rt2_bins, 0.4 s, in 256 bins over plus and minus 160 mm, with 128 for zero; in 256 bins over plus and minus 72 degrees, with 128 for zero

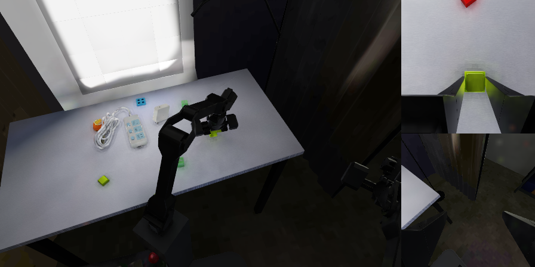R 352 -253 274, 76 -2 -65, -1 -100 1, 86. L 425 304 41, 21 23 -95, 74 -68 1, 28. Camera -167 -27 864, 52 35 -78, 55 -83 0

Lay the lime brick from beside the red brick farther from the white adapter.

0 128 128 128 128 128 128 0 125 124 128 128 128 128 191
